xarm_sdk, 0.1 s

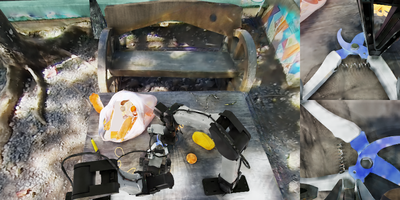R 208 -61 34, -25 20 -95, 92 -26 -30, 14. L 163 -15 26, 86 -26 -44, -29 -96 1, 98. Camera -98 24 929, 54 -3 -84, -9 -100 -2
right.set_servo_cartesian([208.1, -61.2, 33.7, -162.5, -6.8, 72.2])
right.set_gripper_position(119)
left.set_servo_cartesian([163.5, -15.0, 26.4, 179.0, -64.1, -15.7])
left.set_gripper_position(848)

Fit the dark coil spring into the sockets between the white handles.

right.set_servo_cartesian([190.6, -86.7, 62.1, -161.1, -9.5, 74.6])
right.set_gripper_position(118)
left.set_servo_cartesian([161.9, -11.9, 17.4, 180.7, -62.1, -17.7])
left.set_gripper_position(850)
